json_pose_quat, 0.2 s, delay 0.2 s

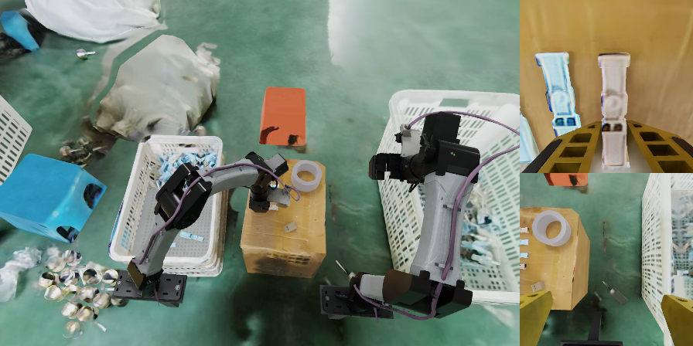R 275 -354 610, 46 0 -89, 0 -100 -1, 94. L 292 -10 316, -1 -8 -100, -100 0 1, 18. Camera -152 -22 1252, 52 2 -85, 7 -100 1
{"right": {"position": [0.275, -0.354, 0.610], "rotation": [0.002, -0.972, 0.003, -0.235], "gripper": 0.094}, "left": {"position": [0.292, -0.010, 0.316], "rotation": [0.029, 0.706, -0.707, 0.025], "gripper": 0.018}}

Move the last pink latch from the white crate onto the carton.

{"left": {"position": [0.288, -0.013, 0.313], "rotation": [0.029, 0.707, -0.706, 0.026], "gripper": 0.000}}
